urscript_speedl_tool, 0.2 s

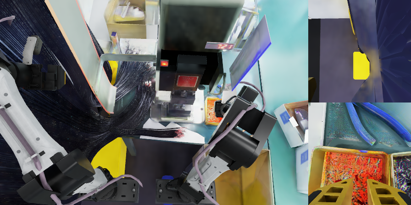R 282 850 363, 0 84 54, 100 0 -1, 15. L -314 513 308, 2 88 48, 100 1 -5, 94. Camera 898, 0 91 41, 100 0 0

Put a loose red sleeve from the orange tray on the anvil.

speedl(in_tool([-0.015, -0.008, 0.061, 0.01, -0.01, 0.00]), a=5) # right
rq_move(215) # right
speedl(in_tool([0.000, 0.000, 0.000, 0.00, 0.00, 0.00]), a=5) # left
rq_move(0) # left
